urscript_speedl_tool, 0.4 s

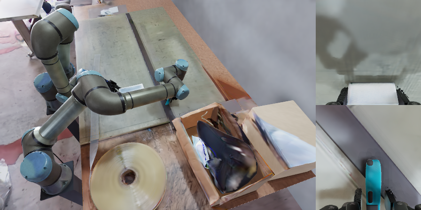R 79 963 781, -19 98 -2, -90 -17 39, 31. L -269 977 860, 63 75 21, -31 -1 95, 61. Camera 998, 0 80 60, 100 0 0

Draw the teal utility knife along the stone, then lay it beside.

speedl(in_tool([-0.048, 0.001, 0.000, 0.01, -0.07, 0.00]), a=5) # right
rq_move(166) # right
speedl(in_tool([0.000, 0.000, 0.000, 0.00, 0.00, 0.00]), a=5) # left
rq_move(197) # left
